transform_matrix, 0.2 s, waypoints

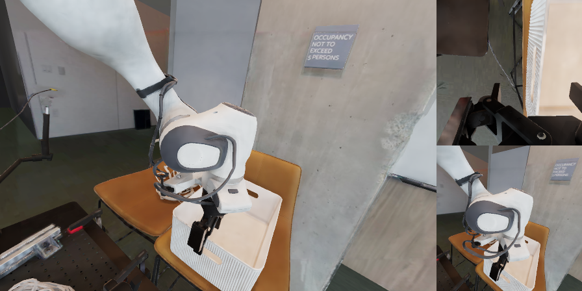R 440 -271 162, -1 7 -100, 99 14 0, 87. Camera 157 -441 541, 80 51 -33, 57 -81 14
matrix: -0.142 0.990 -0.006 0.440 0.987 0.142 0.069 -0.271 0.069 0.004 -0.998 0.162; gripper: 0.087

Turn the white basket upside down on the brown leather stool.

matrix: -0.123 0.992 0.005 0.448 0.990 0.122 0.072 -0.276 0.071 0.014 -0.997 0.147
